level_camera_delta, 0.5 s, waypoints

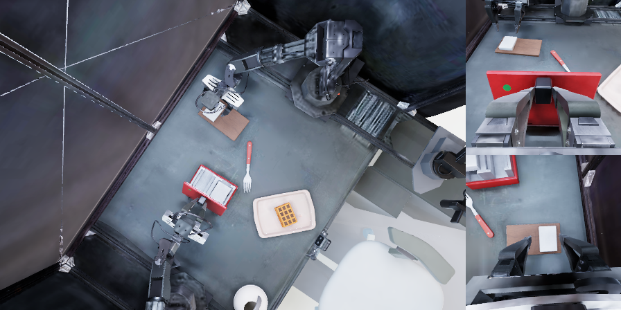R -71 1103 244, -35 83 -43, -79 -2 61, 62. L -111 1018 -86, 44 49 75, 86 -1 -50, 22. Camera 1182, -1 100 7, 100 1 0

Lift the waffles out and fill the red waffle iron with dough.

R498528512499501499501 L499502499499500501478
